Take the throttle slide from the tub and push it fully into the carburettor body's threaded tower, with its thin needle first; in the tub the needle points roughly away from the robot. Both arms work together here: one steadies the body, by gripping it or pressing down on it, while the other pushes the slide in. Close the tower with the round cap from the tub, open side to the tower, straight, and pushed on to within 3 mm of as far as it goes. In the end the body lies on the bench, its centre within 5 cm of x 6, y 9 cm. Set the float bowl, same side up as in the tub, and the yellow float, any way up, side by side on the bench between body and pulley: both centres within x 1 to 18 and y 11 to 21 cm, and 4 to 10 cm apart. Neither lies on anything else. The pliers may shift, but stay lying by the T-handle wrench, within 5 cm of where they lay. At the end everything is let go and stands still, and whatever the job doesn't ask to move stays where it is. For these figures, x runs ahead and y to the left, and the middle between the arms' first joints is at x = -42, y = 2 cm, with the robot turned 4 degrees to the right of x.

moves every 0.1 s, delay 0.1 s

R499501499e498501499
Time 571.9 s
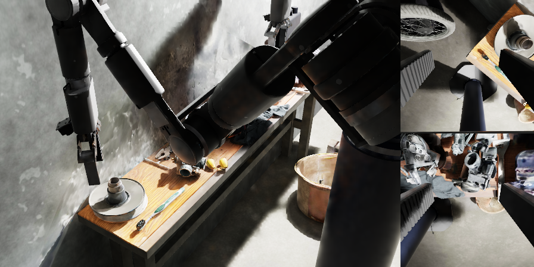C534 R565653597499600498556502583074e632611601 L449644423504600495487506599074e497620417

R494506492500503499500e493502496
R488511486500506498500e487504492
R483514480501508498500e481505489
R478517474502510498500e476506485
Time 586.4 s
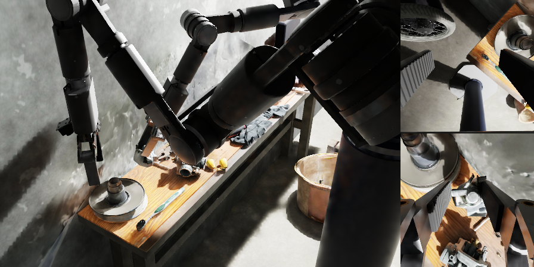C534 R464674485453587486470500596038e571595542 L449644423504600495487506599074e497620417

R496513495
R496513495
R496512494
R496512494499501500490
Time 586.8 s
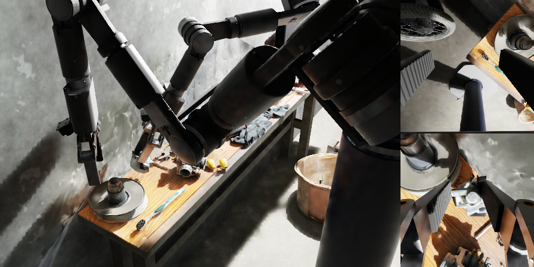C534 R461678484452587486470499596038e570596538 L449644423504600495487506599074e497620417

R498507495
R501509497
R501513498
R501514498
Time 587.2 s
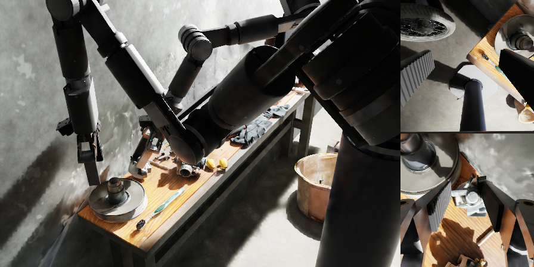C534 R460682483452586486471499596038e571599535 L449644423504600495487506599074e497620417

R501510497
R501506498
R501503498500500499514
R500502499500500499512
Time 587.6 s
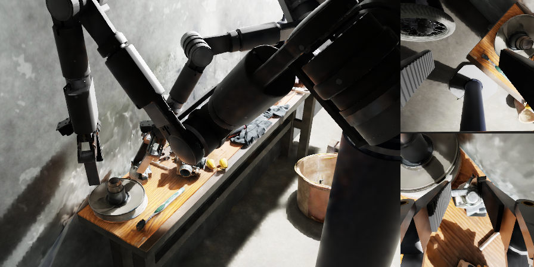C534 R460686483451586485471500596038e573603532 L449644423504600495487506599074e497620417

R500501499501500499511
R500500499501500499505
hold
hold
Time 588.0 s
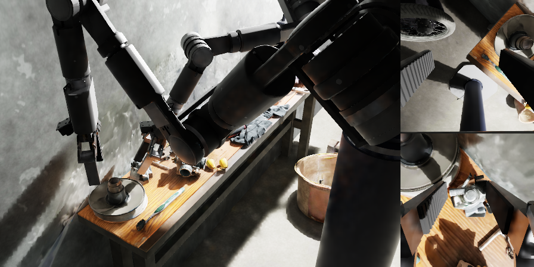C534 R460686483451586485471500596047e573603533 L449644423504600495487506599074e497620417

hold
R506483501501499499500
R513465503502497498500
R515471506504491497500
R515482507505486497500
R514490507504489497500
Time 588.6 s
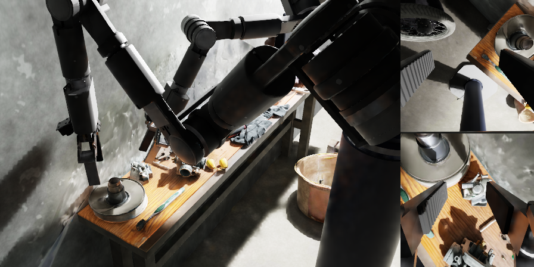C534 R466676482457589483461498592047e573601537 L449644423504600495487506599074e497620417

R512493506504491497500
R511494505504491497500
R508494504502494498500
R508496504502494499500
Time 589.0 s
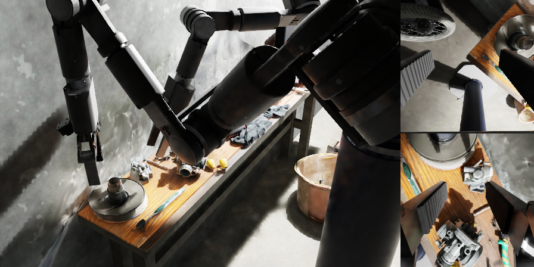C534 R472673485464591483449496586047e572599541 L449644423504600495487506599074e497620417

R511497505503492498500
R512496506503491497500
R508497505502493498500
R509498504502494499500
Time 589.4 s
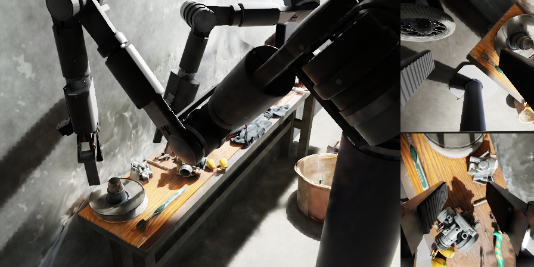C534 R477672486469593482439495579047e572597544 L449644423504600495487506599074e497620417

R512498505502492498500
R513499506502490497500e499493509
R508499504502494498500
R507499505502494499500
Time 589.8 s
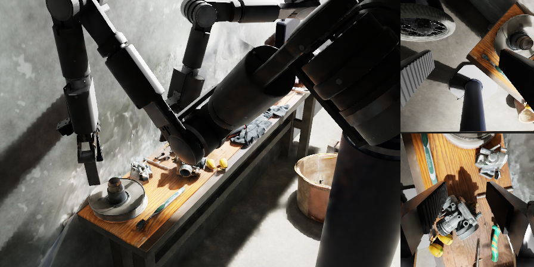C534 R481671487474595480429495570047e572596546 L449644423504600495487506599074e497620417

R511500504501491498500
R513500506501491497500
R510500505501494498500
R509500505501494498500
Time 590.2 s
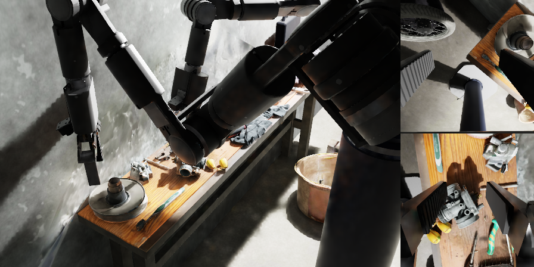C534 R486671489480596480421496562047e572595549 L449644423504600495487506599074e497620417

R512500505502491498500
R512500505502491498500
R509501504501494498500
R509500505500494498496
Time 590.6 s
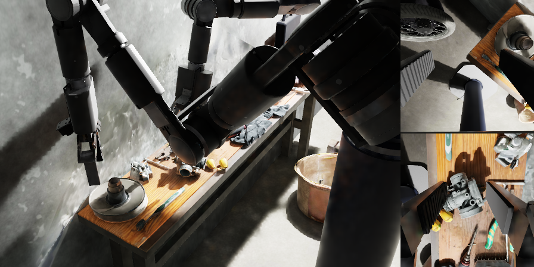C534 R491671491485597479414498551047e572594550 L449644423504600495487506599074e497620417

R513500505500491498500
R513501506501491498500
R509501505501493498500
R509500504501493498500
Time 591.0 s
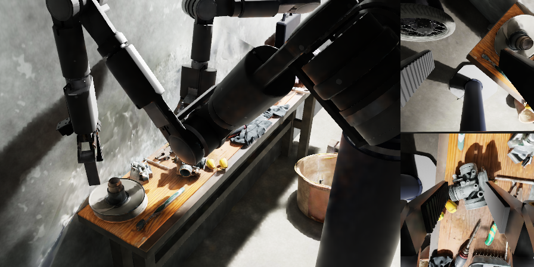C534 R496671493491597478408500540044e573594552 L449644423504600495487506599074e497620417

R512500504500492498500
R513500505500491498500
R510500505500493498500
R510500504500493498500
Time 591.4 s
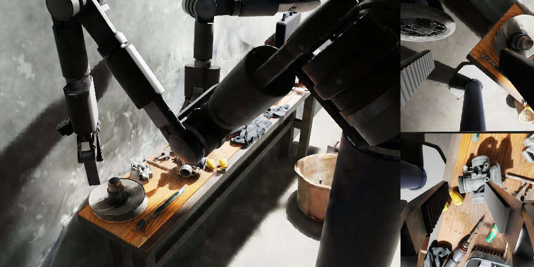C534 R501671494497597478404503529044e573594554 L449644423504600495487506599074e497620417

R511500505500492498500
R511501505500492498500
R510501504500493499500
R509500504500494499500
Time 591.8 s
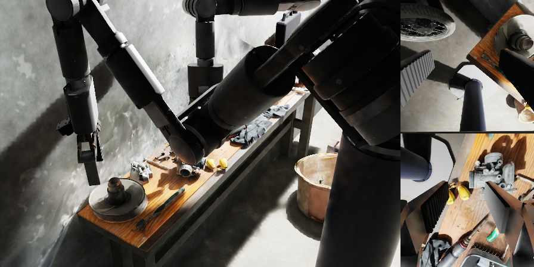C534 R505671496502597477402506517044e573594555 L449644423504600495487506599074e497620417

R509500504500494498500e500496505
R508501503499494499500
R506500504500495499500
R507500504500496499500
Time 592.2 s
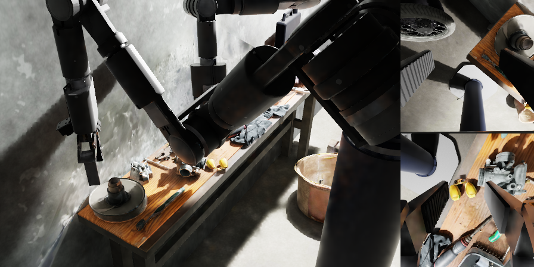C534 R509672497506597477401508508044e574593557 L449644423504600495487506599074e497620417

R506500502500496499500
R504501503500497499500
R503500502500497499500
R504500502500497499500
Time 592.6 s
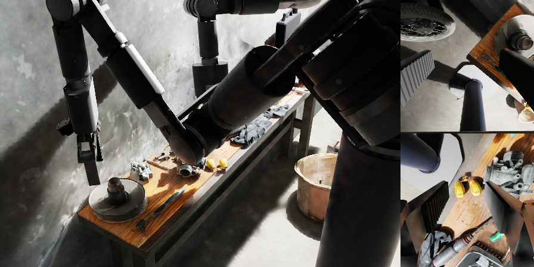C534 R511671498508597477400509502044e574593557 L449644423504600495487506599074e497620417

R504500501
R504500502499498500500
R503501502499497499500
R503501502
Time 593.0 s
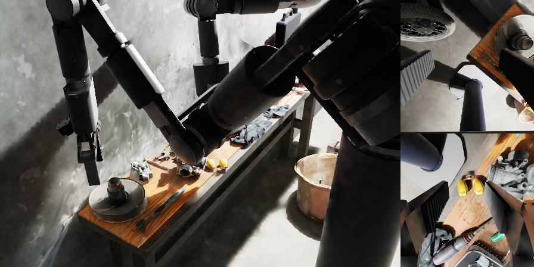C534 R512671499510597477401510498044e574593558 L449644423504600495487506599074e497620417

R503500501500498500500
R503500501
R502500501500499500500
R502500501500498499500
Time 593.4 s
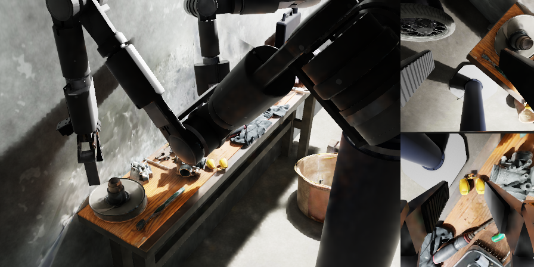C534 R513671499511597477401510496044e574593558 L449644423504600495487506599074e497620417

R502500501
R502500501500499500500
R502500502500498500500
R502501501
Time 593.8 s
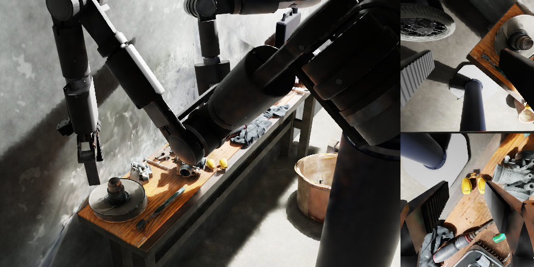C534 R514672499512596477401511494044e574593558 L449644423504600495487506599074e497620417

R503501501500498500500
R503500501
R502500501500499499500
hold
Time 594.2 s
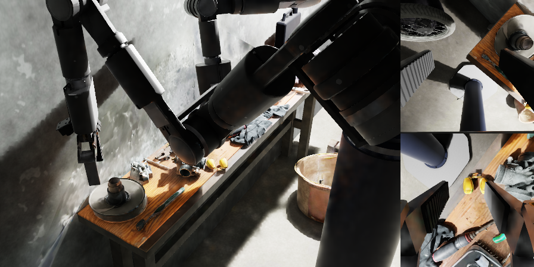C534 R515672500513596477401511491044e574593559 L449644423504600495487506599074e497620417

hold
hold
hold
R501506500500500500487
R501512500500500500487
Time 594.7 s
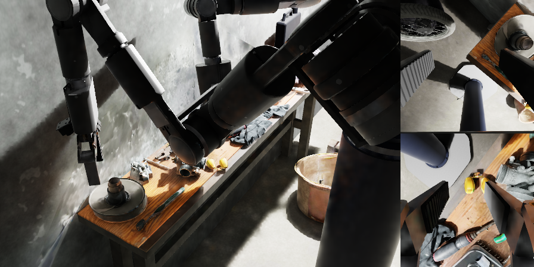C534 R516672500514596477401512490041e575593559 L449644423504600495487506599074e497620417

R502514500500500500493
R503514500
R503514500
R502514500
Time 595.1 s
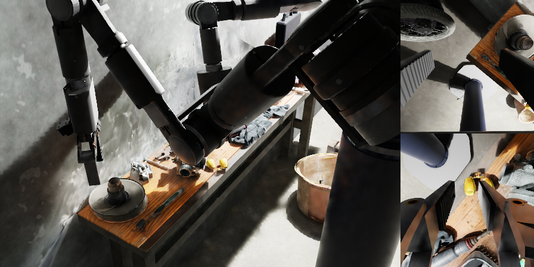C534 R516677499514596477401512490029e575595558 L449644423504600495487506599074e497620417

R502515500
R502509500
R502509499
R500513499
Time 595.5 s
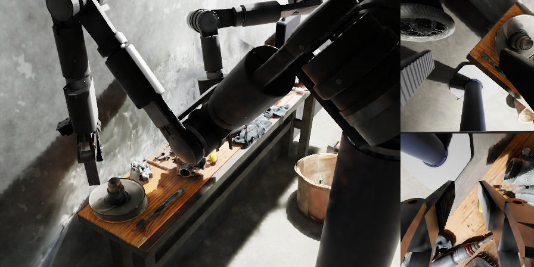C534 R517682500514596477401512490029e576598558 L449644423504600495487506599074e497620417

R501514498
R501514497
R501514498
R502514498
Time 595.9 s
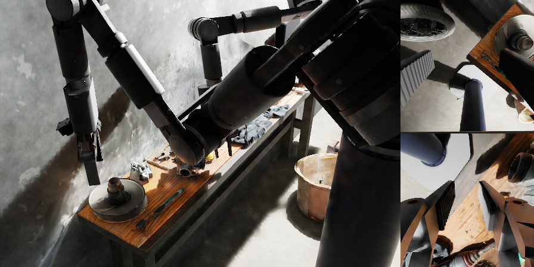C534 R517688500514596477401512491029e577600556 L449644423504600495487506599074e497620417

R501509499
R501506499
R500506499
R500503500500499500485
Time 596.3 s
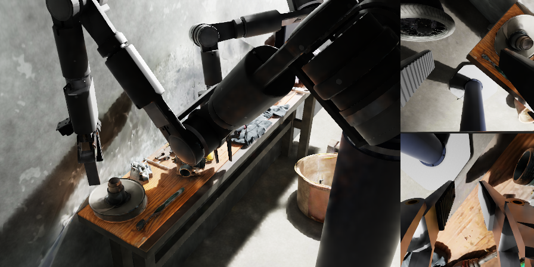C534 R517692499514596477401512491029e577601555 L449644423504600495487506599074e497620417

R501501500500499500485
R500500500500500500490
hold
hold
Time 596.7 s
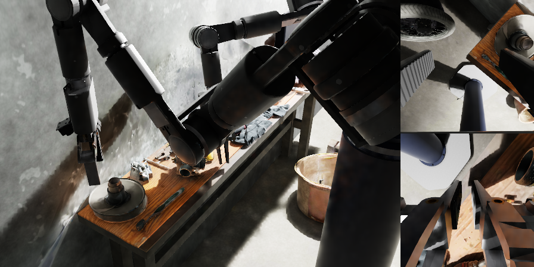C534 R517692499514596477401512490012e577601555 L449644423504600495487506599074e497620417

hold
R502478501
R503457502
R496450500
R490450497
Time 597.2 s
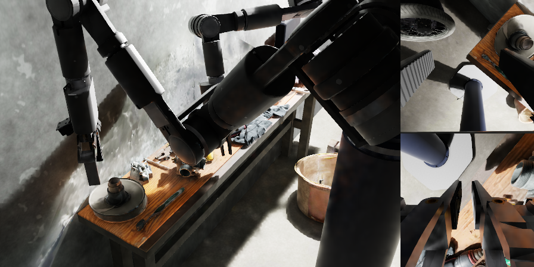C534 R518682499515596477401513490012e576598557 L449644423504600495487506599074e497620417

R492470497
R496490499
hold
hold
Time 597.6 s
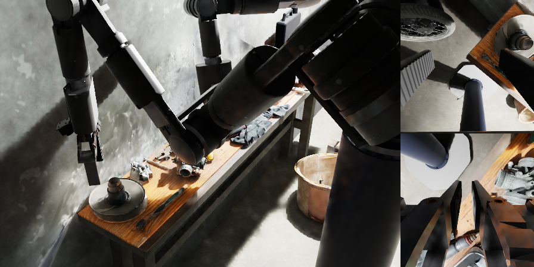C534 R516671498514596477401512490012e574593558 L449644423504600495487506599074e497620417

hold
R496502504500501500517
R493504509500501500517
R492505510500501500511
R493505509
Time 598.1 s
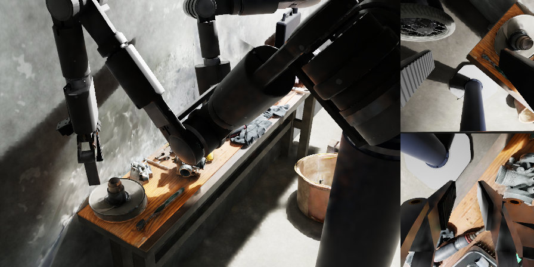C534 R515672500514596477401512490027e574593558 L449644423504600495487506599074e497620417

R493504509
R494503508500501500500
R495503507
R496503506500501500516
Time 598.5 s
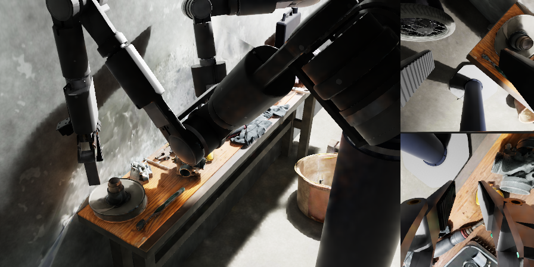C534 R512674504514596477401512492028e574592558 L449644423504600495487506599074e497620417

R496502506500501499516
R496502505500501500511
R496502504
R497502505
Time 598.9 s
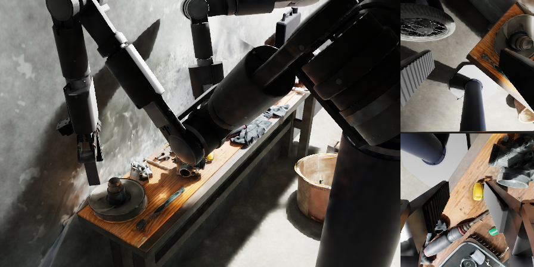C534 R511675506514596477401513493042e573591557 L449644423504600495487506599074e497620417

R497501503
R497501503
R497501503
R497501503
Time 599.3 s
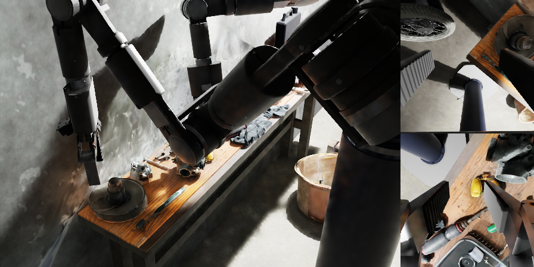C534 R509676508514596477401513493042e573591557 L449644423504600495487506599074e497620417

R498501502500501500500
R498501502
R498501502
R498501502
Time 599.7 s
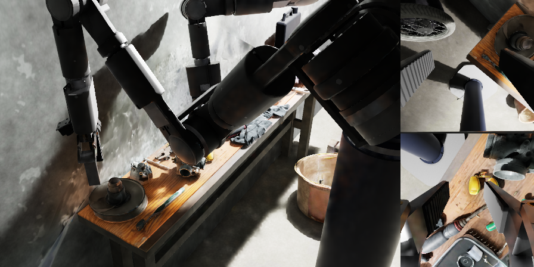C534 R509677509514596477401513494042e573591557 L449644423504600495487506599074e497620417

R498500502
R499500502
R499501501
R498501502
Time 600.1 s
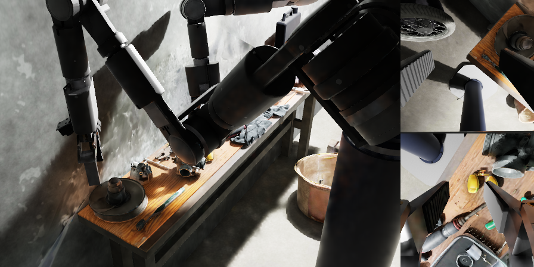C534 R508677510514596477401513494042e573591557 L449644423504600495487506599074e497620417

R498500502
R499500501
R499501501
R498501502500501500500
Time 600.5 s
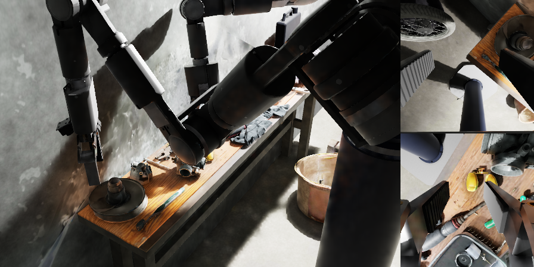C534 R508677511514596477401513494042e573590557 L449644423504600495487506599074e497620417

R498501502
hold
hold
hold
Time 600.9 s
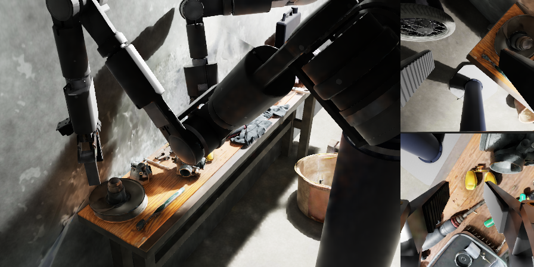C534 R507678511513596477401513495042e572590556 L449644423504600495487506599074e497620417

hold
R500505498500501500487
R500511496500501500488
R501514495500501499492
R501514495499502499500
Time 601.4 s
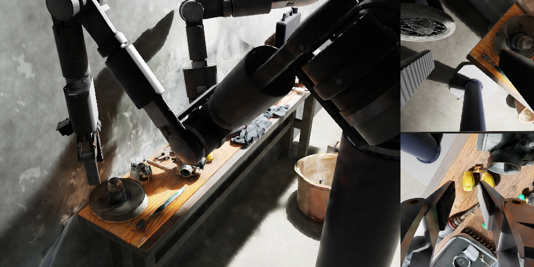C534 R506680511513596477401512496028e572591556 L449644423504600495487506599074e497620417

R501514495
R502513496500501500500
R502514497
R501514497
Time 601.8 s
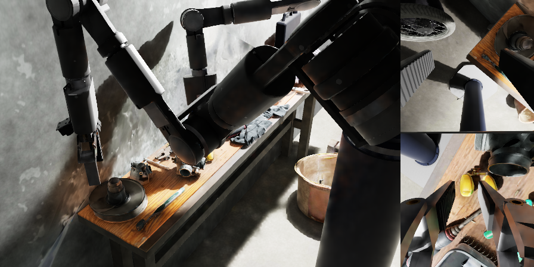C534 R506685509512596476401512498029e573593553 L449644423504600495487506599074e497620417

R501514497
R501513497
R501510498
R501507499
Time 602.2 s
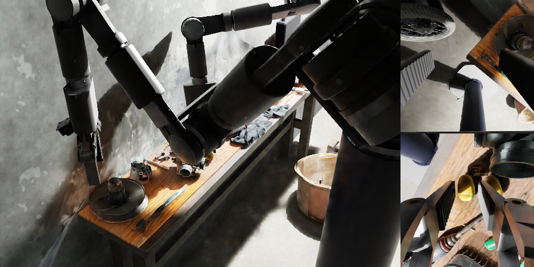C534 R506691508512596476401512499029e573595551 L449644423504600495487506599074e497620417

R501504499500500500485
R501501500500500500485
R501500500500500500490
R501501500500500500491
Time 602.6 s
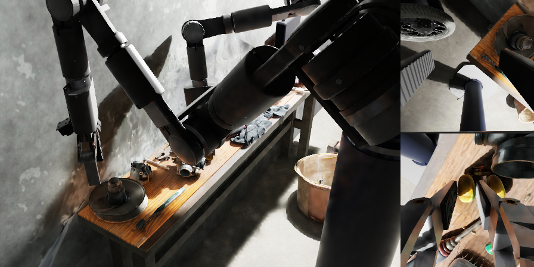C534 R506692508512596476401512498024e573595551 L449644423504600495487506599074e497620417

R500501500500500500491
R500500500500500500491
R502478503
R503457508
R500450507
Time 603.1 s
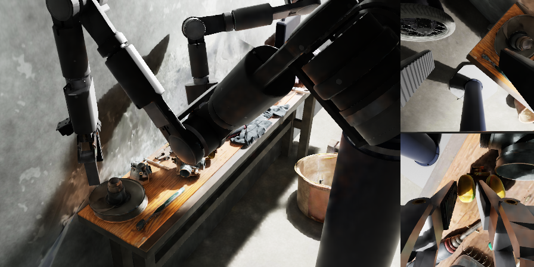C534 R508687508513596476401513498024e573594553 L449644423504600495487506599074e497620417

R496448501
R496469500
R497491501
hold
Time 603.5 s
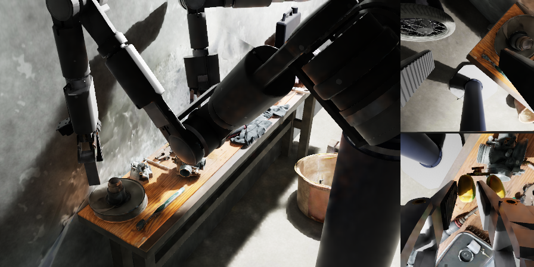C534 R507670508512596475401512498024e572588558 L449644423504600495487506599074e497620417

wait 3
R499501499500501500490e499500498
R497501497501504500490e499500497
R494502494501507500490e499500496
R491503491501509501490e499501495
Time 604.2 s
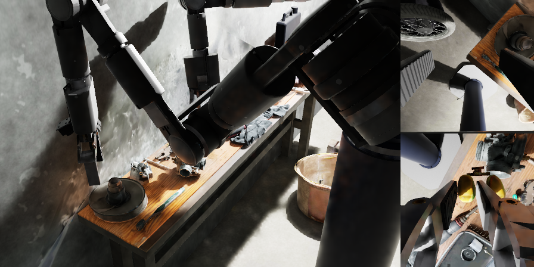C534 R506670508511596476401512503024e572588558 L449644423504600495487506599074e497620417

R488503488502512502490e499502495
R486503485502514503490e499502494
R485503483501516503490e499503494
R484503481500517503490e499503493
